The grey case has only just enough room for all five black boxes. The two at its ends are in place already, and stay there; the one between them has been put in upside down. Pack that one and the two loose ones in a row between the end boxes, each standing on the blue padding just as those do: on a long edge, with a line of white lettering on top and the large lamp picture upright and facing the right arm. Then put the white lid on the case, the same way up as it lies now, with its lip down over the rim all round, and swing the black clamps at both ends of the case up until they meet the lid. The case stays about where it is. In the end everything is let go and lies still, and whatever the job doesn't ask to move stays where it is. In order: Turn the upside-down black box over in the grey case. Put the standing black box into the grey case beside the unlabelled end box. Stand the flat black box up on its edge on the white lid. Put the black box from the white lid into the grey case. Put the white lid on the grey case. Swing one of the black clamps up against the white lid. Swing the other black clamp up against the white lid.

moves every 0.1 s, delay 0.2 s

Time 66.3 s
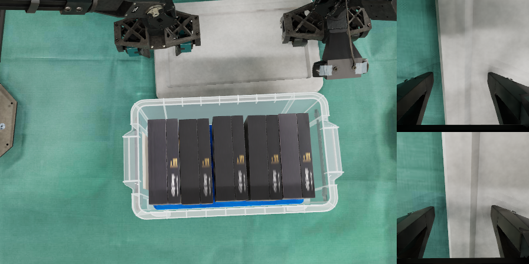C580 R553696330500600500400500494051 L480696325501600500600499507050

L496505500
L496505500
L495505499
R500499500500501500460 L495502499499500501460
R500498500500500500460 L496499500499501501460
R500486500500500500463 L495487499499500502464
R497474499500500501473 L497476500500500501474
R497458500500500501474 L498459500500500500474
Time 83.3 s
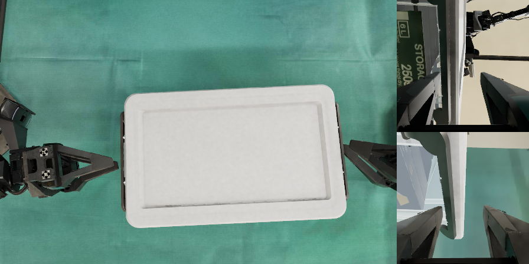C580 R553656271406503534496400500036 L465655265598504517503400502036

R519504494 L487504503
R525503490 L493504505501499501529
R528502490 L496504505501500501529
R521501493 L497504504501500501517
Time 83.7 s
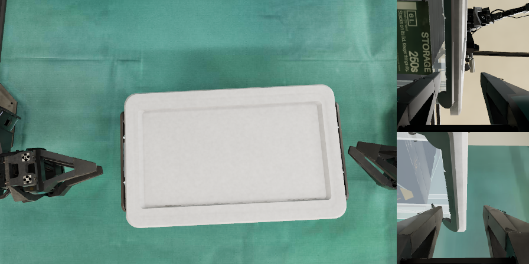C580 R557657270406504534497400501036 L460656264599504517503400503042

R514501496 L497504505
R507501500501500500529 L497504504
R503500500501499500529 L498503503
R502500500501499500517 L498502502
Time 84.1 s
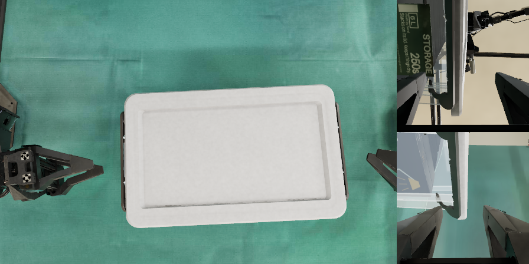C580 R563657268406504534496400501042 L459656265599504517504400502064

hold
hold
hold
hold
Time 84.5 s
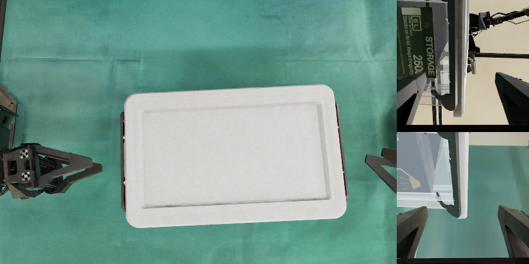C580 R564657267406504534496400501064 L459657265598504517504400502064

hold
hold
hold
hold
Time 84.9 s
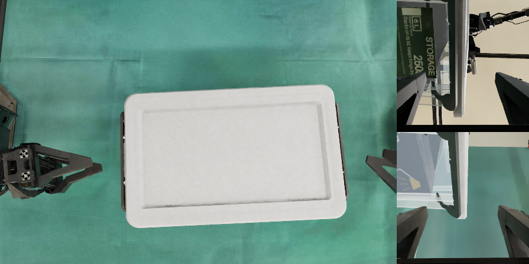C580 R564657267406504533497400501064 L459657265598504517504400502064

hold
hold
hold
hold
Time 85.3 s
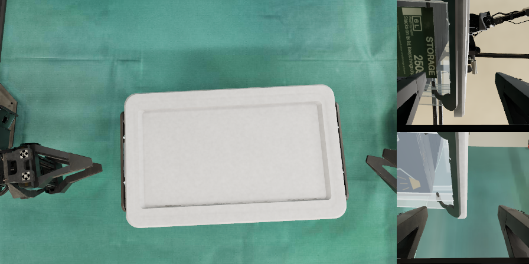C580 R564657267406503533497400500064 L459657265598504517504400502064

hold
hold
hold
hold
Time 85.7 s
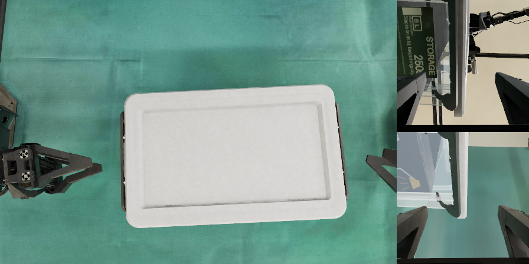C580 R564657267406503533497400500064 L459657265598504517504400502064

hold
hold
hold
hold
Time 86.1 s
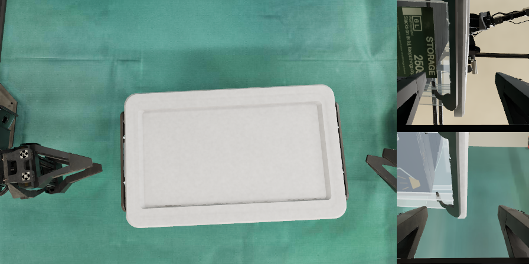C580 R564657267406503533496400500064 L459657265598504517504400502064

done
